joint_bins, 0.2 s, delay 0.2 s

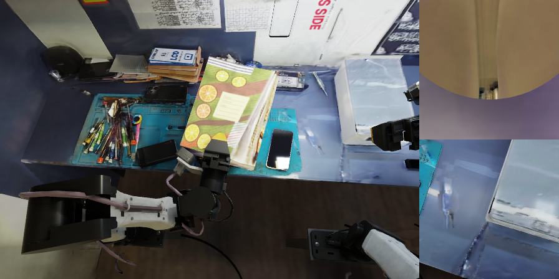R joints -25 66 67 -65 -22 -36, 258 -362 227, 53 17 -83, 29 -96 -1, 93. L joints -76 93 24 70 -68 -85, 226 43 190, 99 -14 2, -3 -6 100, 43. Camera -4 3 739, 39 11 -91, 7 -99 -9

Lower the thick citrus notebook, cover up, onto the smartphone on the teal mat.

128 128 128 128 128 128 255 120 152 138 142 122 128 0
